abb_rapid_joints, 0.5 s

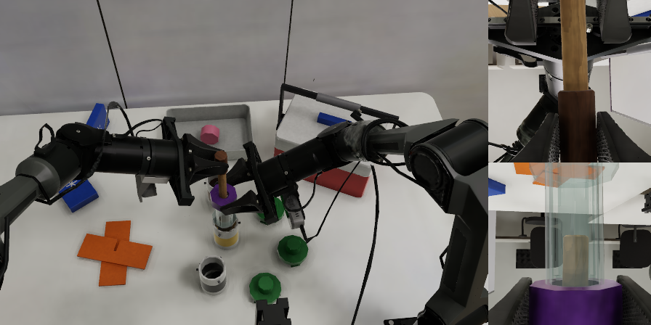R joints 25 108 -55 84 58 45, 260 17 164, -10 89 -44, -99 -12 -2, 46. L joints -19 83 -51 -76 54 -74, 260 28 273, 13 -90 -42, 99 15 -1, 20. Camera -211 34 919, 58 -6 -81, -10 -99 0
T_ROB_R: MoveAbsJ [24.9,108.5,-55.1,84.2,58.3,45.1], vmax, fine, tool0;
T_ROB_R: g_MoveTo 45.9;
T_ROB_L: MoveAbsJ [-19.3,83.5,-51.4,-76.0,54.0,-74.3], vmax, fine, tool0;
T_ROB_L: g_MoveTo 19.7;

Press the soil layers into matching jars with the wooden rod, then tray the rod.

T_ROB_R: MoveAbsJ [24.8,106.3,-56.4,81.9,58.9,49.4], vmax, fine, tool0;
T_ROB_R: g_MoveTo 0.0;
T_ROB_L: MoveAbsJ [-19.4,79.8,-62.1,-67.5,58.8,-89.9], vmax, fine, tool0;
T_ROB_L: g_MoveTo 0.0;
